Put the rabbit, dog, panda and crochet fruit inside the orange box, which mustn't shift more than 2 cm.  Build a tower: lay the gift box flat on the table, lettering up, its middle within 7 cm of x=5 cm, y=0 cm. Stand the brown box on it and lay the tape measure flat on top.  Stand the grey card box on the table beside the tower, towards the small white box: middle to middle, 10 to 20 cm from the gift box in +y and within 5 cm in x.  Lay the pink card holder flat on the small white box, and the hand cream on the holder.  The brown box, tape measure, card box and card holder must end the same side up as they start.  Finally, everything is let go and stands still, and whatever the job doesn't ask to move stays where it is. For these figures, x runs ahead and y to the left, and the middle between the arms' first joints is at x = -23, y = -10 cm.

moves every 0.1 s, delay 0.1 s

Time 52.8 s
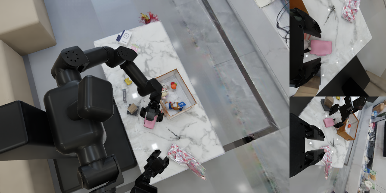C574 R529820253550570551572500430036e487708167 L512856309488590458404500527083e463748376

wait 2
L499508499500501500500
L498515497
L497519495
L497519495
L498516496
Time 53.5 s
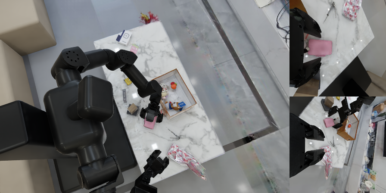C574 R529820253550571551572500430036e487708167 L512861308488590458404500528083e463750372

L498513496
L498507497500501500494
L498503499500501500494
L500501500500501500487
L500501500500501500487
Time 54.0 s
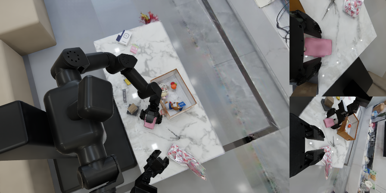C574 R529820253550571551572500430036e487708167 L511865307488590458404500528079e463752368

L500501499500500500487
L499501499500500500487
L499501499500500500494
L499501499500500500494
L499501499500500500494
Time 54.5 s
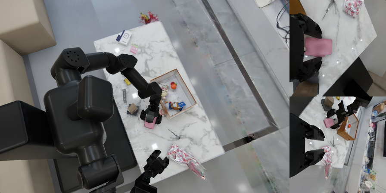C574 R529820253550571551572500430036e487708167 L511865307487590458404500529075e463751369

L499501499500500500504
hold
L499488496
L499475494
L499452490
L500437488499499499500
L496437506498489498500
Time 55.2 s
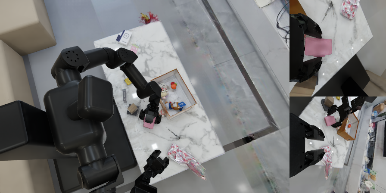C574 R529820253550571551572500430036e487708167 L509851305487591459404498526075e459747379

L490444526498480499500
L484468549499471500500e444492548
L483484554499467499500e435498539
L476499560499465501500
L478501559499465500500
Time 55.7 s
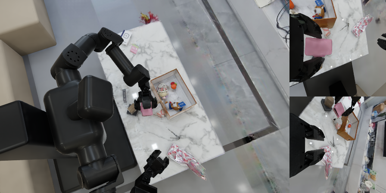C574 R529820253550571551572500430036e487708167 L503837330511590459404500474075e437740400

L480502560499465500500
L479502559499465500500
L480502560499465500500
L480502560499466500500
L481503561499466500500e461481505
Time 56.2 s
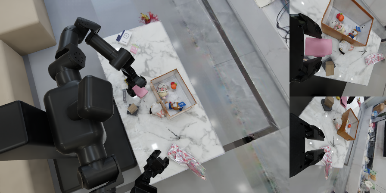C574 R529820253550571551572500430036e487708167 L494839360533590472435500424075e413734408

L480505565500465500500e467482503
L479506567500465500500
L479506567500466500500
L480506568500465501500
L480506567500465501500
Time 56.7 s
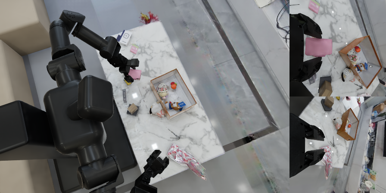C574 R529820253550571551572500430036e487708167 L484842396543590499500499400075e399724410

L481506567500465500500
L480506567500464500500
L480505567501464500500
L481504566501464500500
L481504566501464499500
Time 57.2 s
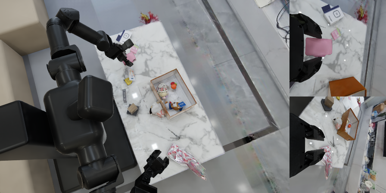C574 R529820253550571551572500430036e487708167 L474845427536590524556500417075e396722410

L482504566501464499500e499519493
L483504565500465500500e502524491
L484504563500466499500
L490501550501475498500
L496499536501483498500
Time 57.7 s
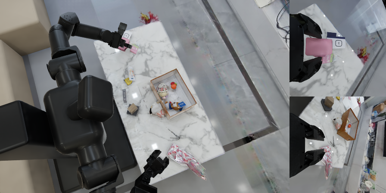C574 R529820253550571551572500430036e487708167 L464848458515590540593501464075e397730407

L500498518500491499500
L503498507500497499500
L504498502
L502498502
L502498501
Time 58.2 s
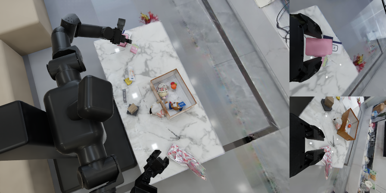C574 R529820253550571551572500430036e487708167 L462848464511590542597500475075e401734406

L503499501
L503498501
L503498502
L503498502
L503498502
L502498502
L502498502
L502499501
L502499501
L505501512
L508504523
L510508530501498499500
L511511530
L508512518
L505510508
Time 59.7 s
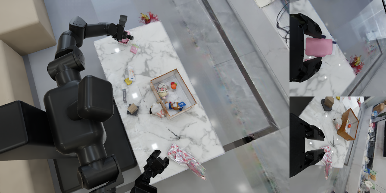C574 R529820253550571551572500430036e487708167 L465853475510590542597500476075e411740404

L503510501
L502509500
L502505501
hold
hold
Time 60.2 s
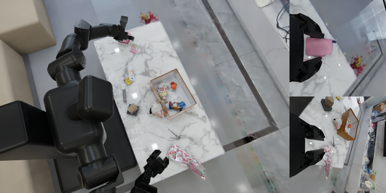C574 R529820253550571551572500430036e487708167 L466857477510590542597500476075e416743403

hold
hold
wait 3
L500499500500500500514
L500499500500500500508
L500500500500500500507
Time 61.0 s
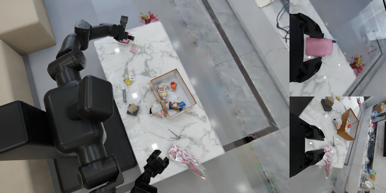C574 R529820253550571551572500430036e487708167 L466857477511590542597500476077e417743403

hold
hold
hold
hold
L500489499
L500478499
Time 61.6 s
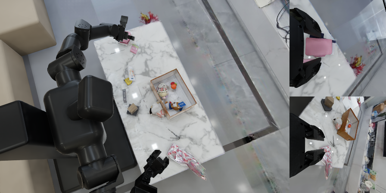C574 R529820253550571551572500430036e487708167 L466856477510590542597500476083e415742403

L506469484500498499474
L508468467500495499474
L511484447500494499478
L510498438500492500489
L511508431499492499500
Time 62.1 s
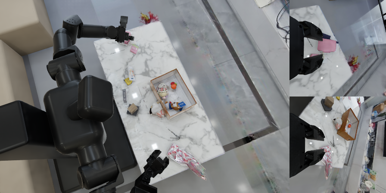C574 R529820253550571551572500430036e487708167 L468844464505589545599501487059e402737405

L512509432500492499500e490528478
L512510433500491499500e495533473
L513509434500491498500
L513508436500491499500
L513509433500491499500
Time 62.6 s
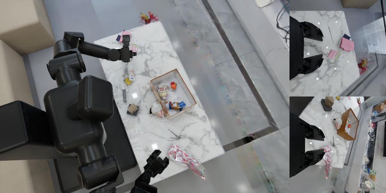C574 R529820253550571551572500430036e487708167 L471849433497588548600501505058e399750393

L514508436500492498500
L514507439500492498500
L511505454500494499500e510522468
L508504467499496499500e507516475
L501502488500497500500
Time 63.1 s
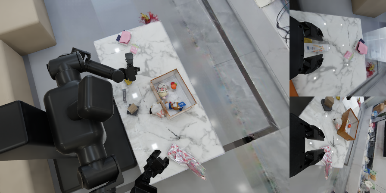C574 R529820253550571551572500430036e487708167 L477852404491588547598500519058e404763378

L499501497
L498500501
hold
hold
L499508503
L498515505
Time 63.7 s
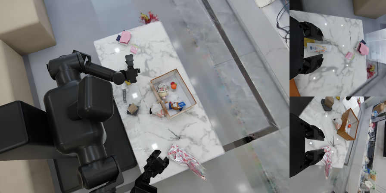C574 R529820253550571551572500430036e487708167 L476853403491587548598500520058e405765375

L498518505
L499518504
L500515503
L500512502
L500506501499500500494
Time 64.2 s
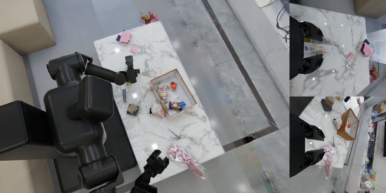C574 R529820253550571551572500430036e487708167 L476862405490587548598500520058e407766373

L500502500499500500494
L500500500500500500487
L500500501500500500487
L501500501500500500487
L500500501500500500487
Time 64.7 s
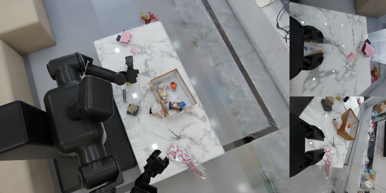C574 R529820253550571551572500430036e487708167 L476862405490588547598500520044e408766373

L500500500500500500487
L500500500500500500487
L500500500500500500494
L500490502500500500494
L499481504500501499494
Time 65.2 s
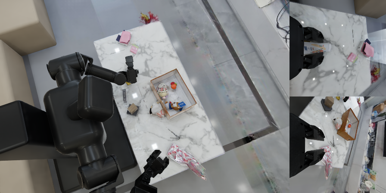C574 R529820253550571551572500430036e487708167 L475862405490588547598500520041e407765374

L500474522502506496504
L496474539503509494500
L492476552504511493500
L491479553504512493500
L490481554504512493500
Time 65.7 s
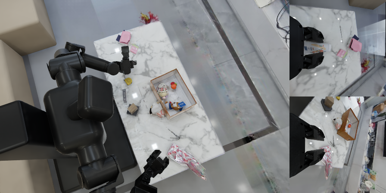C574 R529820253550571551572500430036e487708167 L473850426506585552599490504041e396754387

L491482554504512493500e475468521
L490482554504512493500e479468518
L488483556504512493500
L485485557504511494500
L486485554504510495500
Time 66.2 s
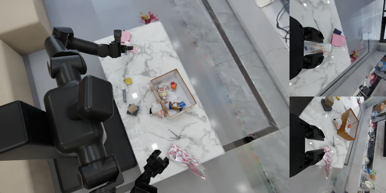C574 R529820253550571551572500430036e487708167 L470842453531579553595476480041e387739398

L489489540503507497500
L491492529503505498500
L496497513501503499500e498499500
L497499505e498502498
L500499501
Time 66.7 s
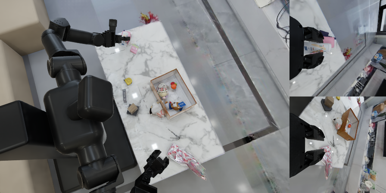C574 R529820253550571551572500430036e487708167 L467838465538576553592473472041e386732401

hold
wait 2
L503503512
L506505523
L510507530501499499500
L512510531
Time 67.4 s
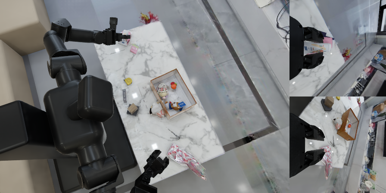C574 R529820253550571551572500430036e487708167 L468841473538576553592473472041e389736401

L509513518
L506511508
L503512500
L501511500
L502505500
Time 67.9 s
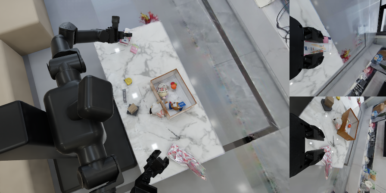C574 R529820253550571551572500430036e487708167 L470847478538575553592473472041e396742400

L502501500
hold
hold
hold
hold
L500500500500499500522
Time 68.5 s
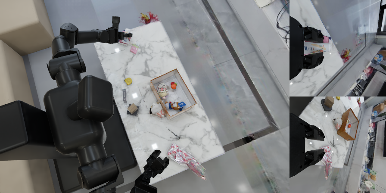C574 R529820253550571551572500430036e487708167 L470847478538575553592473472041e397743399

L500500500500499500522
L501499499500500500518
L501499499500500500508
L502499499
L502499499
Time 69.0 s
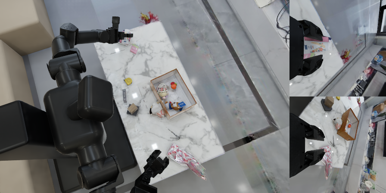C574 R529820253550571551572500430036e487708167 L470847478537576554593474473063e397742400

L503499499
L503499499
L502499499
L502499499
L502500499
L502500499
L502499499
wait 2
L501488498
L501476498
L503469480500505501500
L503471458499510504500
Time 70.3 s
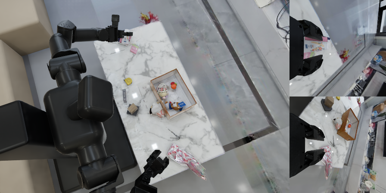C574 R529820253550571551572500430036e487708167 L470839476538575554592474471063e393737401

L502489439498514506500
L501503433498515507500
L499513428497515508500e488493497
L501513430498515508500e491499496
L502512431498514507500
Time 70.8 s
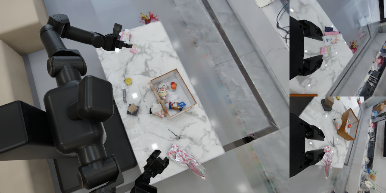C574 R529820253550571551572500430036e487708167 L470839445539582543585486450063e385727404

L502512430498515507500
L501513429497516508500
L502513429497515508500
L505510431498515506500e498517490
L505510430498515506500
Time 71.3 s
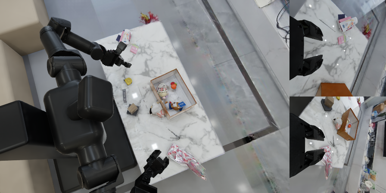C574 R529820253550571551572500430036e487708167 L469845415536588532572495431063e384729402

L504512433498514506500
L506513434497513506500
L506513452498510504500
L508512469498506501500
L505507487
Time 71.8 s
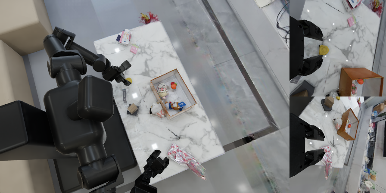C574 R529820253550571551572500430036e487708167 L470852387533592522556500417063e385740396

L500504497
hold
hold
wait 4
L503504501500494500500
L505508502500488500500
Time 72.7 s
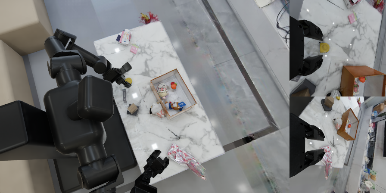C574 R529820253550571551572500430036e487708167 L471854385532592523558500418063e386744393

L507516502500489500500
L507522504500493500500
L505519503500497500500
L504513502
L503506502500500500494
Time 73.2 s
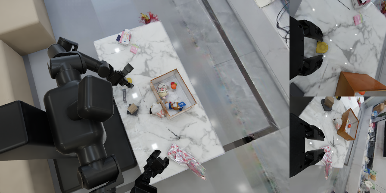C574 R529820253550571551572500430036e487708167 L473862386529592526566500425063e388751388

L501502500500500500494
L500500499500500500487
L500501499500500500487
L500500500500500500487
L500500500500500500487
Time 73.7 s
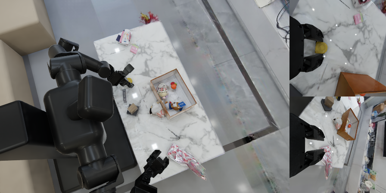C574 R529820253550571551572500430036e487708167 L474863386529592526566500425052e389751387

L500500500500500500494
L499488500500500500494
L499475500500500500494
L505456490499501499504
L507444481499502499500
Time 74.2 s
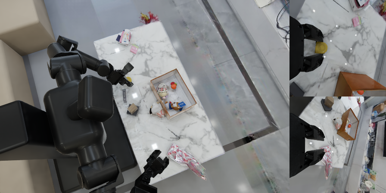C574 R529820253550571551572500430036e487708167 L473855386528592527567501426052e388749389

L510451461499506498500
L512463445499508499500
L512476432498509499500e502522478
L516481430499510498500e505529471
L515484430499509499500
